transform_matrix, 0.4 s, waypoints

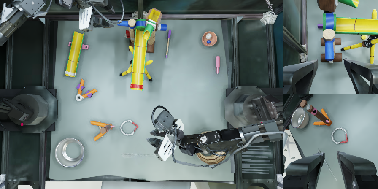R -101 -37 145, 1 68 -73, 67 -54 -50, 22. L 317 100 218, -6 -66 -75, -99 13 -4, 42. Camera 3 -2 854, 7 0 -100, 0 -100 0
right matrix: 0.741 0.671 0.007 -0.101 0.487 -0.544 0.683 -0.037 0.462 -0.503 -0.730 0.145; gripper: 0.022
left matrix: -0.120 -0.991 -0.055 0.317 -0.742 0.127 -0.658 0.100 0.659 -0.038 -0.751 0.218; gripper: 0.042

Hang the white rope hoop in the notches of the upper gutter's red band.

right matrix: 0.540 0.790 0.290 -0.111 0.562 -0.595 0.575 -0.041 0.627 -0.147 -0.765 0.101
left matrix: -0.121 -0.991 -0.055 0.317 -0.742 0.127 -0.658 0.100 0.659 -0.039 -0.751 0.218
